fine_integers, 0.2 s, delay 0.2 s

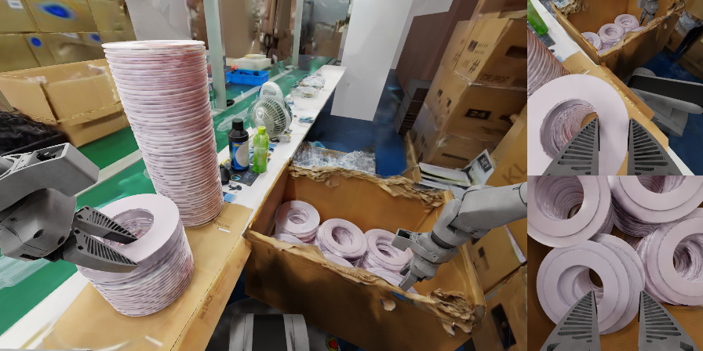R 263 -459 -178, 3 5 -100, 78 -62 0, 75. L 115 267 199, 22 -36 -91, -89 -46 -3, 50. Base. Camera -113 25 543, 81 -1 -59, 0 -100 2
26297,-45857,-17795,-28028,-13538,-757,7462,11493,26733,19873,24644,-15100,5716,4995,0,0,0

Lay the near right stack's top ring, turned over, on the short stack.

26349,-45970,-17968,-28044,-13595,-762,7570,11297,26809,19674,24678,-14999,5622,3870,-8,-1,-3
